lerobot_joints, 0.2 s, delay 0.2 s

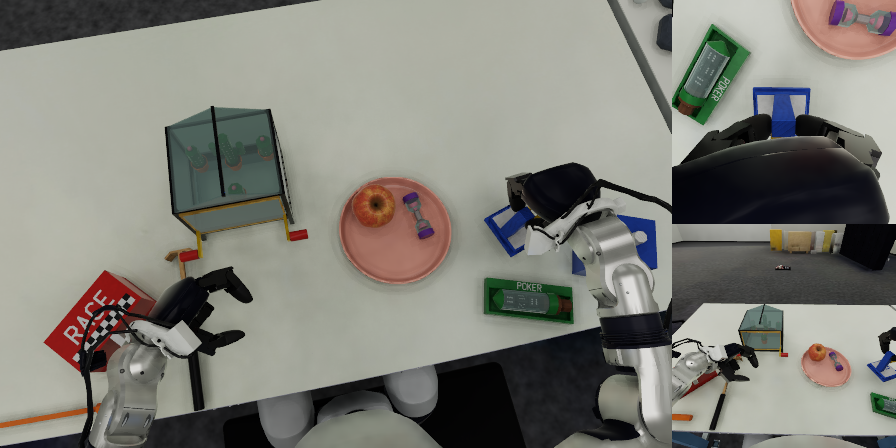R joints -26 -73 27 19 -21 -11 24, 336 -313 135, -2 5 -100, 94 33 -1, 19, tips -19 72 129, -19 96 123, -47 35 52. L joints -9 64 -20 -19 -23 22 -24, 267 132 126, -26 -77 -58, 95 -33 1, 39, tips 21 60 133, 18 102 131, 49 36 55. Camera 181 6 755, 30 -5 -95, -18 -98 0
{"right_j1.pos": -26.2, "right_j2.pos": -73.1, "right_j3.pos": 27.3, "right_j4.pos": 18.7, "right_j5.pos": -21.2, "right_j6.pos": -10.7, "right_j7.pos": 23.6, "right_grip.pos": 20, "right_thumb_x.pos": -18.9, "right_thumb_y.pos": 71.6, "right_thumb_z.pos": 129.0, "right_index_x.pos": -18.8, "right_index_y.pos": 96.3, "right_index_z.pos": 123.1, "right_middle_x.pos": -47.4, "right_middle_y.pos": 34.8, "right_middle_z.pos": 52.2, "left_j1.pos": -9.5, "left_j2.pos": 63.8, "left_j3.pos": -20.2, "left_j4.pos": -19.4, "left_j5.pos": -22.6, "left_j6.pos": 22.5, "left_j7.pos": -23.9, "left_grip.pos": 40, "left_thumb_x.pos": 21.2, "left_thumb_y.pos": 59.9, "left_thumb_z.pos": 132.9, "left_index_x.pos": 18.5, "left_index_y.pos": 101.9, "left_index_z.pos": 130.9, "left_middle_x.pos": 49.1, "left_middle_y.pos": 36.2, "left_middle_z.pos": 55.4}

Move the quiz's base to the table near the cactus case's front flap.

{"right_j1.pos": -26.5, "right_j2.pos": -72.3, "right_j3.pos": 26.8, "right_j4.pos": 0.1, "right_j5.pos": -21.5, "right_j6.pos": 6.6, "right_j7.pos": 30.1, "right_grip.pos": 0, "right_thumb_x.pos": -18.9, "right_thumb_y.pos": 71.6, "right_thumb_z.pos": 129.0, "right_index_x.pos": -18.8, "right_index_y.pos": 96.3, "right_index_z.pos": 123.1, "right_middle_x.pos": -47.4, "right_middle_y.pos": 34.8, "right_middle_z.pos": 52.2, "left_j1.pos": -9.5, "left_j2.pos": 63.8, "left_j3.pos": -20.2, "left_j4.pos": -19.4, "left_j5.pos": -22.6, "left_j6.pos": 22.5, "left_j7.pos": -23.9, "left_grip.pos": 46, "left_thumb_x.pos": 21.1, "left_thumb_y.pos": 60.2, "left_thumb_z.pos": 132.8, "left_index_x.pos": 18.4, "left_index_y.pos": 101.7, "left_index_z.pos": 130.9, "left_middle_x.pos": 49.1, "left_middle_y.pos": 36.2, "left_middle_z.pos": 55.2}
